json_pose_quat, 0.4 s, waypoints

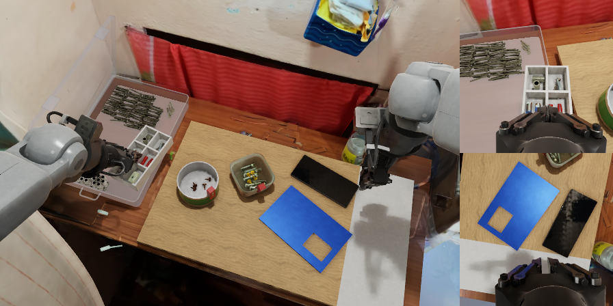R 383 -338 163, -1 0 -100, 92 -39 0, 13. L 629 113 94, 40 -41 -82, -70 -71 2, 4. Camera 123 27 896, 49 -14 -86, -27 -96 0
{"right": {"position": [0.383, -0.338, 0.163], "rotation": [0.001, -0.833, -0.553, 0.003], "gripper": 0.013}, "left": {"position": [0.629, 0.113, 0.094], "rotation": [0.121, 0.884, -0.358, 0.274], "gripper": 0.004}}

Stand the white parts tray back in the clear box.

{"left": {"position": [0.655, 0.128, 0.084], "rotation": [0.099, 0.909, -0.291, 0.282], "gripper": 0.000}}
